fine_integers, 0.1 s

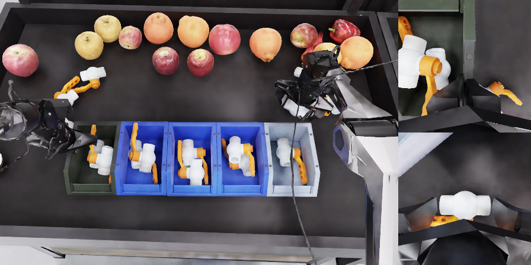R 520 -281 29, 9 -6 -99, 56 83 0, 85. L 370 310 71, 14 -1 -99, 0 100 -1, 2. Camera -3 1 845, 48 0 -88, 0 -100 1
52005,-28099,2902,8825,29033,-493,8533,36967,30963,7074,31,29962,-115,247

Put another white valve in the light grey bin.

52024,-27976,1741,8797,29042,-507,5398,37445,31068,7171,64,29754,3,0
